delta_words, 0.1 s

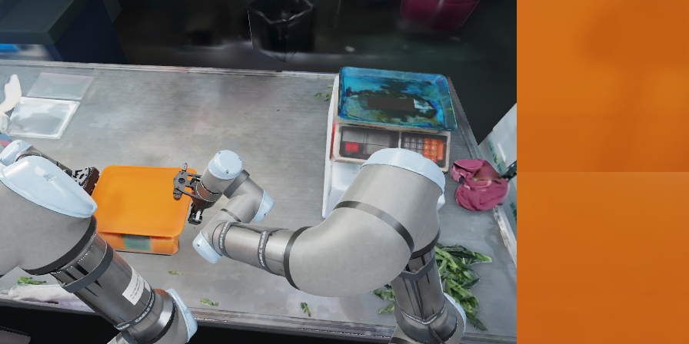R -235 888 455, -45 89 3, 9 1 100, 49. L -508 887 475, 42 91 -4, -9 0 -100, 48. Camera 956, -2 83 56, 100 3 0

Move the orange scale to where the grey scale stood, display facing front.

R left 29 up 3 away 5 tipleft 1 close 1 L left 18 down 3 away 2 tipright 1 open 1
